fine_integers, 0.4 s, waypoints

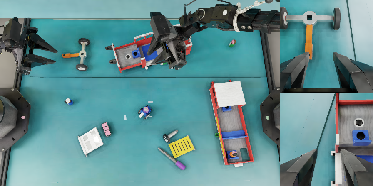R 185 -21 93, -22 65 -72, 95 31 -1, 29. L 211 306 54, -2 -86 -50, -100 2 1, 31. Camera -149 8 809, 29 1 -96, 0 -100 -1
18451,-2105,9313,-14543,-19839,-5691,2948,21075,30595,5412,15695,-15927,8904,3135

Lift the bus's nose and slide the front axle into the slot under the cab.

18982,-1890,10551,-14579,-19579,-5991,2804,22093,30617,4235,15976,-16348,8736,3028
